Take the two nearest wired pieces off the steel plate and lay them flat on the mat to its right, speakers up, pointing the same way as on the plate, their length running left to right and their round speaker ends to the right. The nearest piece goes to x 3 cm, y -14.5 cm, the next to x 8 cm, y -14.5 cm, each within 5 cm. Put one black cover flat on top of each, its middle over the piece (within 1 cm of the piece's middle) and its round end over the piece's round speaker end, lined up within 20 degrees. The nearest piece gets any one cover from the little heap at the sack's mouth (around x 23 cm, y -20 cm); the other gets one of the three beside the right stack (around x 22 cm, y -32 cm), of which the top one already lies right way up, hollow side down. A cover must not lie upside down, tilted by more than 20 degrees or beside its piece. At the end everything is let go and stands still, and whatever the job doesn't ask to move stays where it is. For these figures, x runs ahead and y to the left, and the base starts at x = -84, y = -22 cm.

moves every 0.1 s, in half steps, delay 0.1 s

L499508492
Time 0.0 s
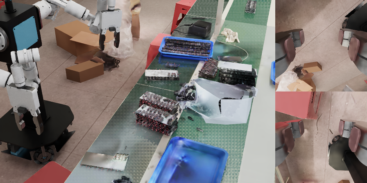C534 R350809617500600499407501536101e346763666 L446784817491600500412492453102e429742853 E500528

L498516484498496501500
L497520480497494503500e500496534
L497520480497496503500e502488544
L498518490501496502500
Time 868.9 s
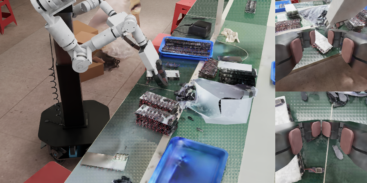C534 R539780682546588488472502404012e419720672 L508739730566546441432504427045e379726843 E500528

R496500501e504502488
R496500501e504502488
R496498498
R496498501
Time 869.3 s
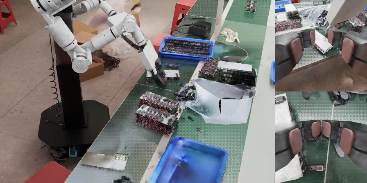C534 R538780683546588489472502404012e419721671 L508739730566546441432504427045e379726843 E500528

R496500501
R496500501
R494500501
R494500501
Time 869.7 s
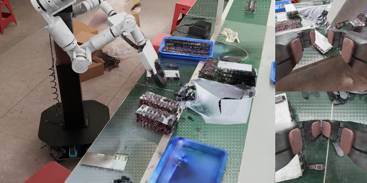C534 R537780683546588488472502404012e418721670 L508739730566546441432504427045e379726843 E500528

R496500501
hold
hold
hold
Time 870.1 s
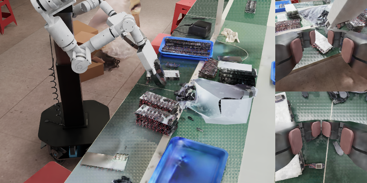C534 R536780683546588488472502404012e418721670 L508739730566546441432504427046e379726843 E500528

hold
hold
hold
hold
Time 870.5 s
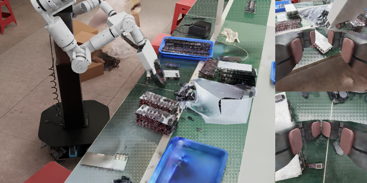C534 R536780683546588488472502404012e418721670 L508739730566546441432504427046e379726843 E500528

hold
hold
hold
hold
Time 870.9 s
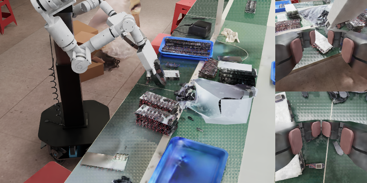C534 R536780683546588488472502404012e418721670 L508739730566546441432504427046e379726843 E500528

hold
hold
hold
hold
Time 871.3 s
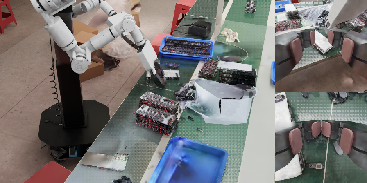C534 R536780683546588488472502404012e418721670 L508739730566546441432504427046e379726843 E500528

hold
hold
hold
hold
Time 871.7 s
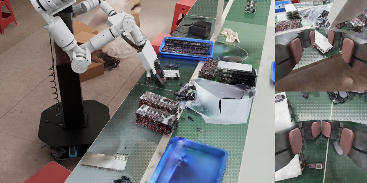C534 R536780683546588488472502404012e418721670 L508739730566546441432504427047e379726843 E500528

hold
hold
hold
hold
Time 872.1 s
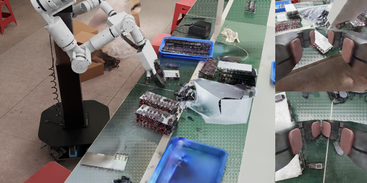C534 R536780683546588488472502404012e418721670 L508739730566546441432504427047e379726843 E500528

hold
hold
hold
hold
